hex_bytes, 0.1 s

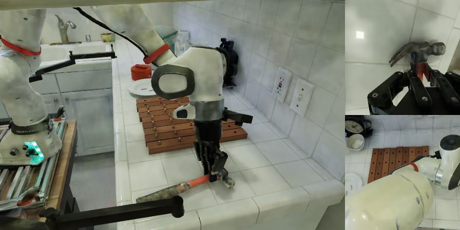R 105 472 453, 8 95 -29, 40 -30 -86, 24. Camera 500, 0 52 86, 100 0 0

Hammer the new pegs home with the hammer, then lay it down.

800800800800800800FFA
